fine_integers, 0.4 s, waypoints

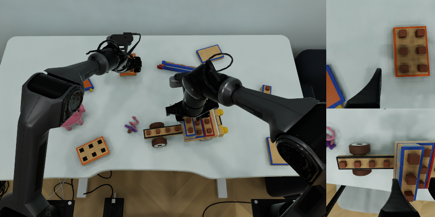R 277 -79 149, -2 0 -100, 15 -99 -1, 45. L 517 149 63, 47 5 -88, 4 -100 -4, 85. Camera -3 6 854, 40 -1 -92, 0 -100 1
27696,-7875,14926,-31265,-2338,311,4474,51720,14887,6297,-30037,-506,-7525,8516

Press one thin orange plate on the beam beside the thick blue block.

27698,-7874,14922,-31267,-2338,314,4548,53034,14196,5542,-30089,-1086,-7996,8574
